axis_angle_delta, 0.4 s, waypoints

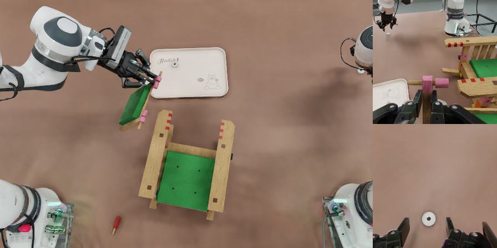R 504 -653 52, 24 -43 -87, -86 -50 1, 56. L 358 122 238, -25 -80 -55, -95 30 -1, 14. Camera -82 7 1034, 35 2 -94, -1 -100 -2

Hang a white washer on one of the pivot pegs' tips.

right position: 0.9 -1.1 -2.6; rotation: 0.34 -0.86 0.37 0.7; gripper: 5.6
left position: 0.0 0.0 0.0; gripper: 0.0
